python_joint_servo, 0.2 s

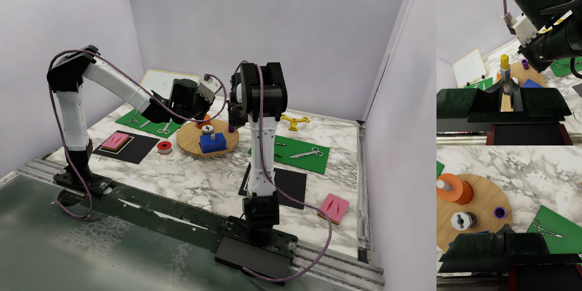R joints 27 109 71 -6 0 0, 432 -90 77, 63 32 -71, 44 -90 -1, 0. L joints -61 98 55 29 -52 14, 337 -5 193, 98 -13 -15, -19 -89 -42, 16. Camera -473 -370 673, 75 29 -59, 37 -93 0
right.servo_j([0.464, 1.905, 1.231, -0.111, 0.000, 0.005])
right.gripper.move(0.000)
left.servo_j([-1.063, 1.708, 0.963, 0.507, -0.905, 0.249])
left.gripper.move(0.016)

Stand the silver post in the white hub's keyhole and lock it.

right.servo_j([0.466, 1.907, 1.229, -0.111, 0.003, 0.001])
left.servo_j([-1.022, 1.754, 1.042, 0.551, -1.048, 0.016])
left.gripper.move(0.000)
